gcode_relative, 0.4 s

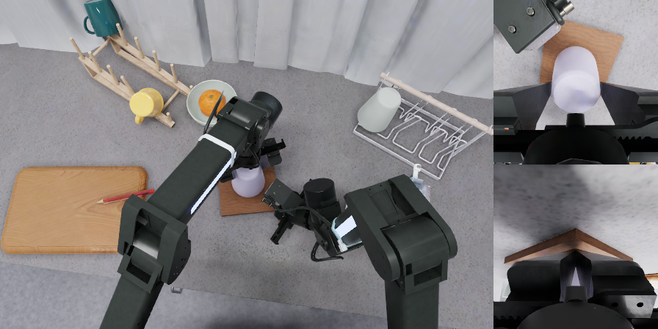R 363 -70 22, 43 57 -70, -79 61 1, 0. L 422 -10 113, 0 -1 -100, -30 95 -1, 66. Camera 141 -2 886, 36 -1 -93, -4 -100 -1

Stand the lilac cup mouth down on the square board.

T2 G91 G1 X-0.3 Y-0.3 Z-12.3 A0.0 B0.0 C0.0 S39.5
